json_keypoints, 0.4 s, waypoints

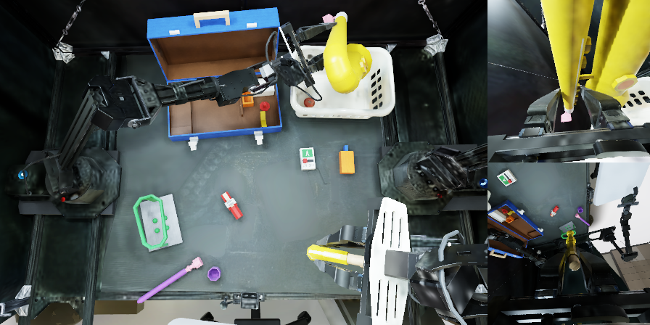R -171 -110 408, 3 48 -87, -97 22 9, 18. L 292 -203 258, 29 -90 33, -64 -44 -63, 39. Camera -136 -5 860, 22 2 -98, -1 -100 -2
{"right": {"points": [-174.9, -168.4, 513.1, -152.5, -114.5, 406.5, -189.6, -106.1, 409.9]}, "left": {"points": [256.9, -95.6, 218.4, 273.1, -216.2, 240.0, 310.9, -190.1, 277.0]}}

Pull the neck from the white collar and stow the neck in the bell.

{"right": {"points": [-174.9, -168.5, 513.0, -161.3, -112.5, 407.3, -180.7, -108.1, 409.0]}, "left": {"points": [260.7, -97.8, 231.1, 281.8, -218.1, 238.1, 319.0, -200.6, 262.6]}}
